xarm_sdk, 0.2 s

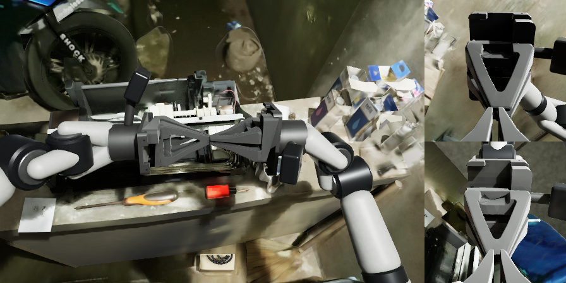R 438 -18 279, 0 100 0, 64 0 77, 4. L 441 6 277, 0 -100 0, -76 0 65, 4. Camera 212 35 713, 46 -9 -88, -7 -100 7
right.set_servo_cartesian([438.4, -18.4, 279.4, 90.3, -39.5, 179.7])
right.set_gripper_position(40)
left.set_servo_cartesian([441.0, 5.5, 276.8, 89.7, -49.8, 0.1])
left.set_gripper_position(36)

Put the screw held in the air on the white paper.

right.set_servo_cartesian([438.4, -18.3, 279.6, 90.3, -39.6, 179.7])
right.set_gripper_position(175)
left.set_servo_cartesian([439.9, 5.5, 277.7, 89.3, -49.8, 0.1])
left.set_gripper_position(0)
